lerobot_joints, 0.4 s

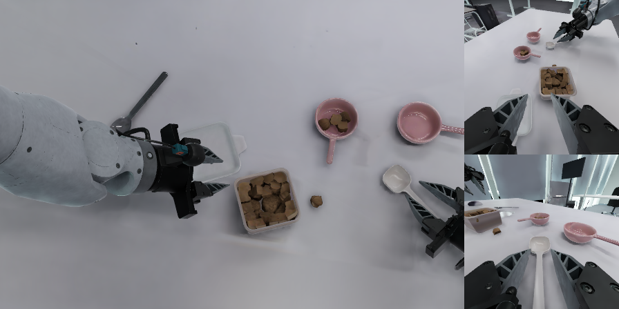R joints -83 -34 53 -51 56 -31 55, 406 -352 31, 65 68 -33, 72 -69 0, 33. L joints 156 86 -101 -105 -112 -31 -5, 382 -17 102, 23 -67 -71, -94 -33 1, 39. Camera 127 -64 978, 32 3 -95, 10 -99 0
{"right_j1.pos": -82.8, "right_j2.pos": -34.1, "right_j3.pos": 52.7, "right_j4.pos": -50.8, "right_j5.pos": 56.1, "right_j6.pos": -31.4, "right_j7.pos": 54.5, "right_grip.pos": 40, "left_j1.pos": 156.3, "left_j2.pos": 86.2, "left_j3.pos": -100.6, "left_j4.pos": -105.5, "left_j5.pos": -112.4, "left_j6.pos": -31.4, "left_j7.pos": -5.1, "left_grip.pos": 47}

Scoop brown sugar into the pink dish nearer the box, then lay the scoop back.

{"right_j1.pos": -89.4, "right_j2.pos": -11.6, "right_j3.pos": 53.7, "right_j4.pos": -80.7, "right_j5.pos": 56.2, "right_j6.pos": -10.9, "right_j7.pos": 38.7, "right_grip.pos": 61, "left_j1.pos": 156.3, "left_j2.pos": 86.2, "left_j3.pos": -100.6, "left_j4.pos": -105.5, "left_j5.pos": -112.4, "left_j6.pos": -31.4, "left_j7.pos": -5.1, "left_grip.pos": 48}
